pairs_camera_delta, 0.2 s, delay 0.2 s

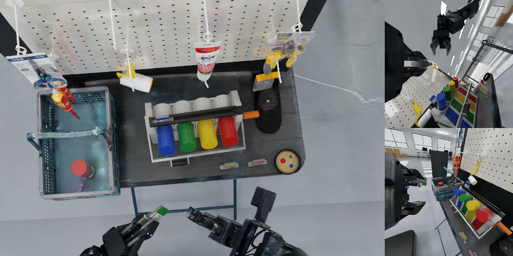R 15 210 1289, -68 -27 68, 60 32 73, 53. L -103 226 1311, 76 -64 -12, -45 -64 63, 14. Camera 1603, 0 -22 -97

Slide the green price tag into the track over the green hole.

R: position x=-31 y=+5 z=-8 rotation rx=-4.0 ry=-5.2 rz=+1.1 grip=+1 | L: position x=+0 y=+0 z=+0 rotation rx=+0.0 ry=-0.1 rz=+0.0 grip=-14
